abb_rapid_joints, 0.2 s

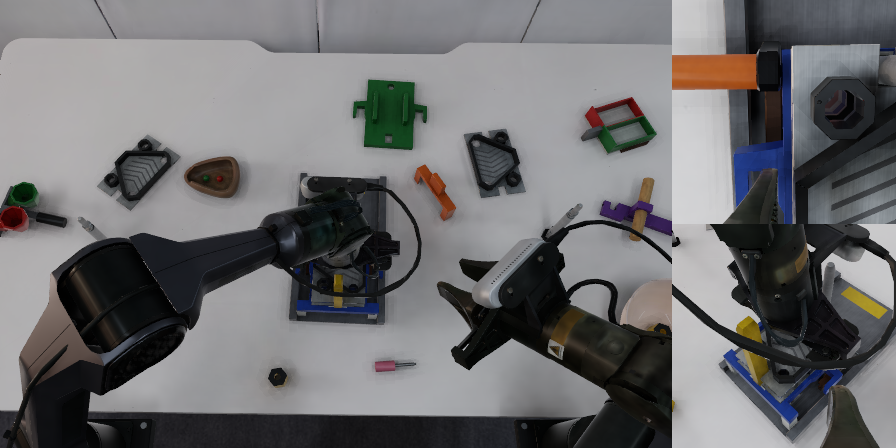R joints 45 40 -23 -7 22 8, 179 -144 252, 57 58 -58, 68 -73 -6, 33. L joints -53 120 -78 11 46 -58, 271 -9 77, 17 -1 -99, -4 -100 1, 93. Camera -1 1 858, 38 0 -92, -1 -100 0
T_ROB_R: MoveAbsJ [45.0,40.4,-22.7,-7.2,21.7,7.9], vmax, fine, tool0;
T_ROB_R: g_MoveTo 32.9;
T_ROB_L: MoveAbsJ [-53.5,119.7,-78.2,10.7,46.2,-58.2], vmax, fine, tool0;
T_ROB_L: g_MoveTo 93.0;

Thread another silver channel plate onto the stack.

T_ROB_R: MoveAbsJ [40.5,47.9,-28.0,-6.9,22.8,6.7], vmax, fine, tool0;
T_ROB_R: g_MoveTo 73.9;
T_ROB_L: MoveAbsJ [-54.1,117.3,-79.3,10.2,50.0,-57.9], vmax, fine, tool0;
T_ROB_L: g_MoveTo 93.3;
